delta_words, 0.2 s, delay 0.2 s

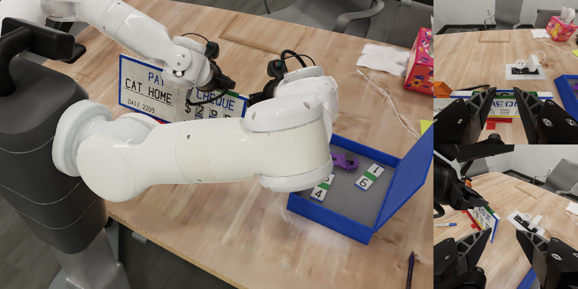R 120 748 826, -25 67 70, 94 0 34, 47. L 3 782 925, 32 74 59, 88 0 -47, 33. Camera 1009, 0 74 67, 100 0 0

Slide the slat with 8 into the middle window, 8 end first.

R right 0 tipaway 0 open 1 L right 0 tipaway 0 open 12
